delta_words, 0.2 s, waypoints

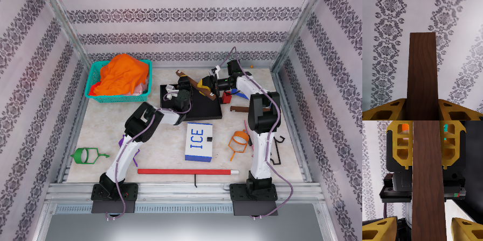R 83 780 628, -96 27 3, 27 96 5, 43. L 10 797 711, 4 -6 100, -25 -97 -5, 22. Camera 945, -1 87 50, 100 2 0

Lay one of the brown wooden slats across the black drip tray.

R right 31 up 10 near 7 tipnear 1 ccw 1 tipleft 1 open 1 L right 0 tipaway 0 close 22
